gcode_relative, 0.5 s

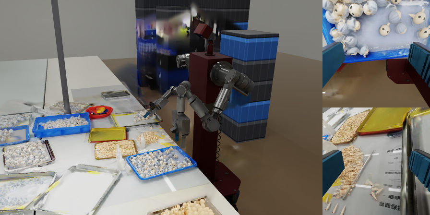R 389 -141 85, 79 42 -45, 22 -88 -42, 74. L 369 381 120, 0 -2 -100, 0 -100 2, 74. Camera 942 1681 839, -32 -88 -34, -94 34 0

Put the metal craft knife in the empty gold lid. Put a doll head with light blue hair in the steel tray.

T1 G91 G1 X11.8 Y86.0 Z-12.8 A-13.0 B8.2 C10.9 S74.0
